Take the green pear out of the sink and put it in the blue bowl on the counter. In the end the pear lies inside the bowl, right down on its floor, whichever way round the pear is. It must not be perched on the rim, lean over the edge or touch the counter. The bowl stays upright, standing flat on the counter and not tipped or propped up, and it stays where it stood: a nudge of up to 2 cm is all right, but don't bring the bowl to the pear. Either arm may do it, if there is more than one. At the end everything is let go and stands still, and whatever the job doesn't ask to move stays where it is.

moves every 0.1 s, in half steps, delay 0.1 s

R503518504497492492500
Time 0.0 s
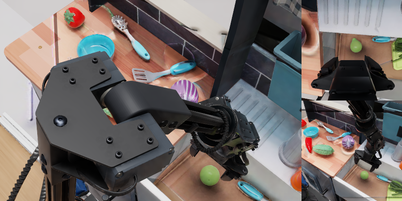C558 R525653314496598517424486564056

R516532509495488483500
R510524508496490489500
R501528506495492495500
R507528505494492491500
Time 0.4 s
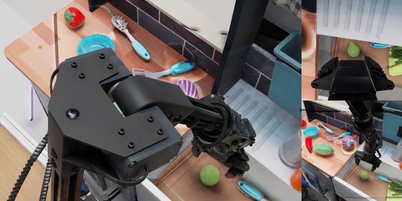C558 R528657316504599515418495557056

R505530505494492491500
R503524504497494494500
R502518502497496494500
R504518501497496492500
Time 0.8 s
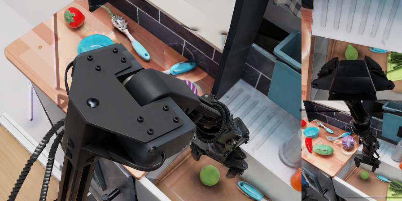C558 R528661316509599512415502552056

R505518503497494494500
R504518501497494494500
R504518501497496492500
R502512502
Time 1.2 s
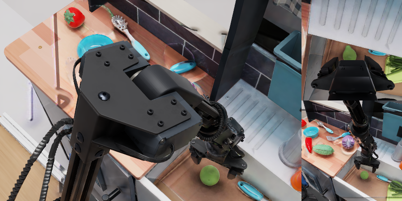C558 R529664317514599510413508548056

R500508502
R502504502
R504504501
R504504501
R504504501
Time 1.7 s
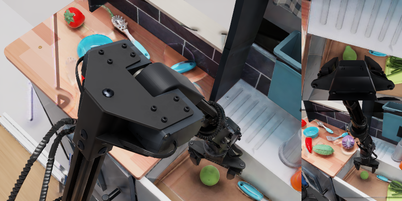C558 R529665317514599509412508547056

hold
hold
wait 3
R498518500
R498532500
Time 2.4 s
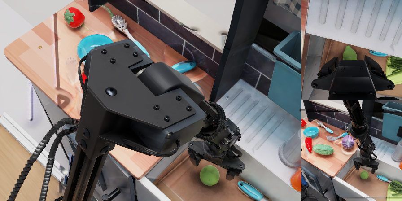C558 R529666317514598510413508548056

R496536499
R496530501
R496520501
R498514502
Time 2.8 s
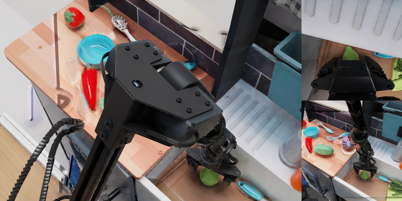C558 R528672316513599509413507549056

R503514504
R503514504
R503514506
R503514506
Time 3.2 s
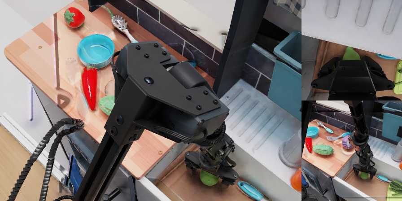C558 R528675316513599508413507549056

R503512504
R503506504502498500460
R503502504502498500460
R503498504500498500460
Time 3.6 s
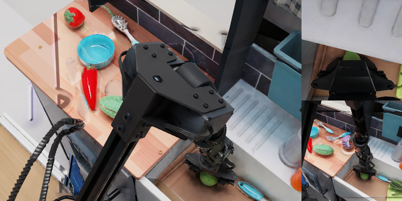C558 R528677316513599509412507548036

R503498504500500500464
R503500504500500500464
R503498504502500498464
hold
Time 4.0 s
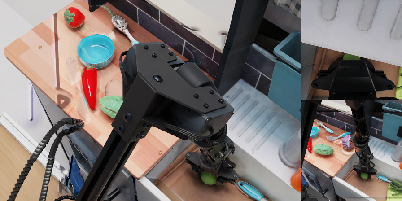C558 R528677317513599509413507548036

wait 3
R500472498
R498444498
R498410500
R498388498
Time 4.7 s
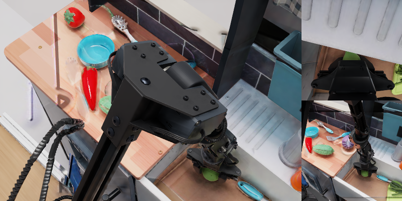C558 R528671317513599509413507548036

R496378499
R494378499
R484384511502498498490
R476386523
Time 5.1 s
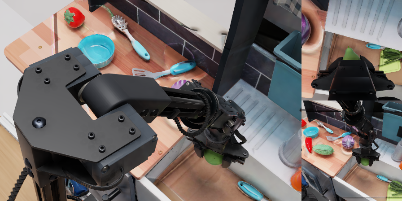C558 R525647316510599507413505549036

R457406546503488495490
R443424565506482497490
R439458568504482499490
R446480560504484497490
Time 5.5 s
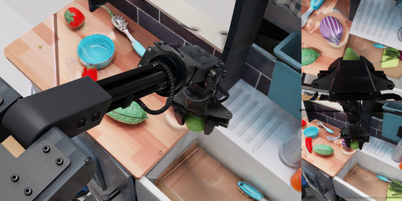C558 R515633327510599510409505542036

R447490554502486500490
R466494535500490500490
R468496534500490500490
R457500544500490500490
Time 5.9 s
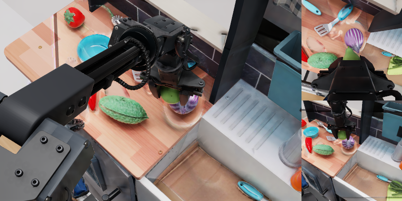C558 R507630335510599513407504536036

R447500554500486500490
R466500535498490500490
R467500532498490500490
R459500544500490502490
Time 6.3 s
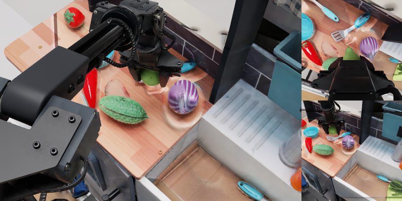C558 R500630343508599513405504531036

R447502554500486502490
R463502533498490500490
R465502533498492500490
R457500544500492502490
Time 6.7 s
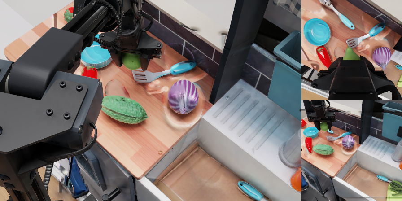C558 R491630351506599514403502524036

R446500552500488502490
R465502533498490500490
R465506533498490500490
R461508542500492500490
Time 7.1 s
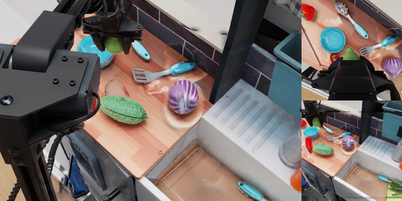C558 R484630360504599514402502518036

R455512545500490502490
R463510533498490502490
R478516522500492500490
R484522515500494500490
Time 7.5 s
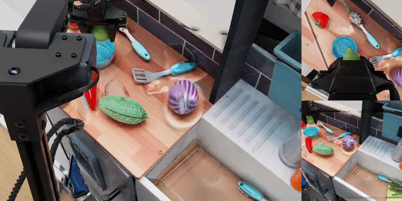C558 R477632367503599514401501512036

R489524508498494500490
R492518510
R492514510502496500490
R492512510
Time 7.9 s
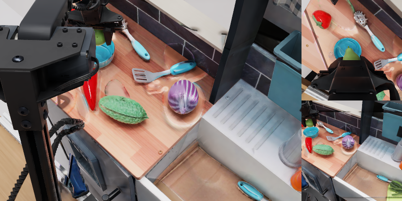C558 R475636368502599514401501510036

R493512507500496502490
R493512507500494502490
R495510507
R497504505
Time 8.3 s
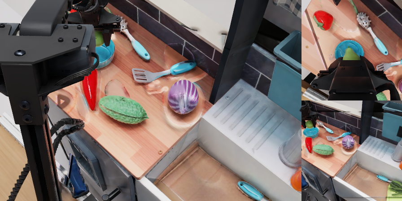C558 R474639369502599513400501508036

R497500505
hold
hold
hold
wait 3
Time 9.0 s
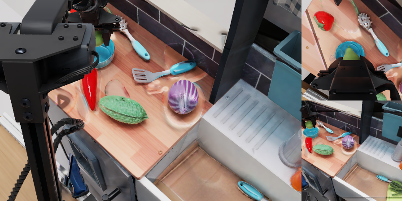C558 R474639369502599514400501507036

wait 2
R500512500
R498522498
R497524496
R497522494
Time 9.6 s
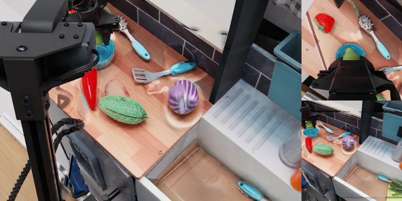C558 R474640371502599516400501507036

R499520496
R499520494
R499520492
R497520492
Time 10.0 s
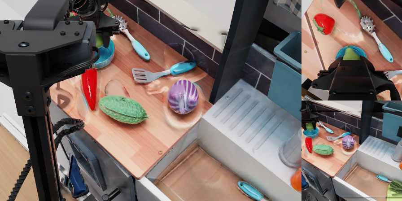C558 R473643371502599517400500506036

R499514494
R501510494
R501506494
R501506494
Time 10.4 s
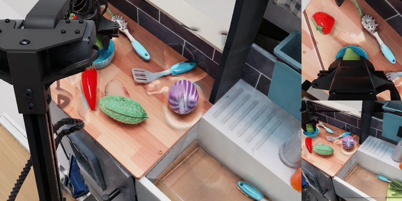C558 R473645371501599516400500506036

R501506492
R501504494
R499502496
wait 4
R500500500500500500514
R500500500500500500508
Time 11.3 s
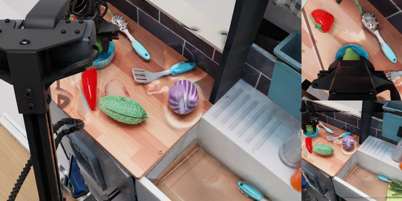C558 R473645371501599515400501506037

R500500500500500500506
hold
hold
hold
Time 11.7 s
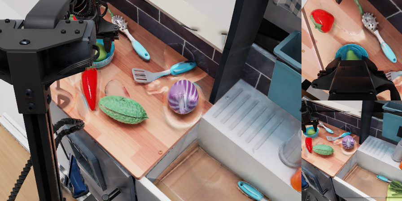C558 R473645371501599515400500506044

R500478500
R500456500
R502424498502500500512
R499398496504500499512
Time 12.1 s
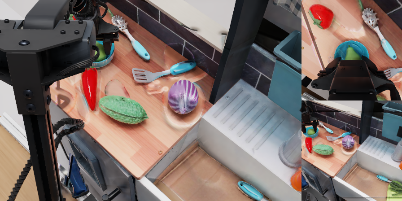C558 R473642368502599510400501506048

R499426504508500499507
R499466506506500501500
R499490504
R501492504
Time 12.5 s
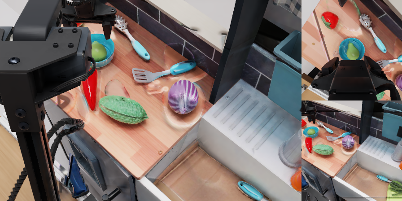C558 R473633368502599513400501506055

R501492504
R500492502
R500496502
hold
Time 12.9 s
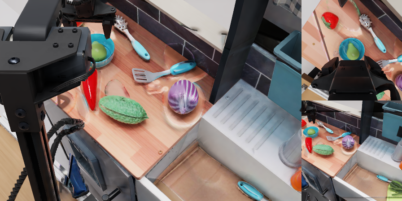C558 R473632368502599513400501506055

hold
hold
hold
hold
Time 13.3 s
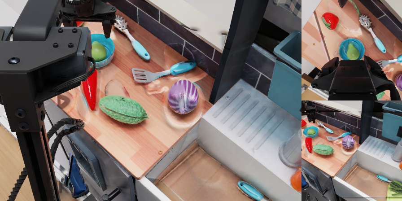C558 R473632369502599513400501506055

hold
hold
hold
hold
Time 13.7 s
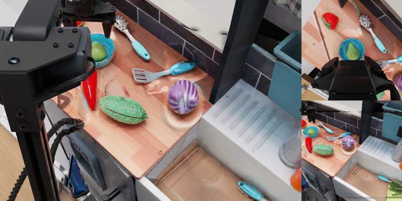C558 R473632369502599513400501506055

hold
hold
hold
hold
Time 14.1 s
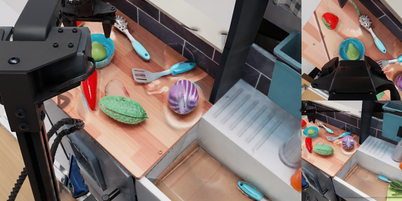C558 R473632369502599513400501506055

done
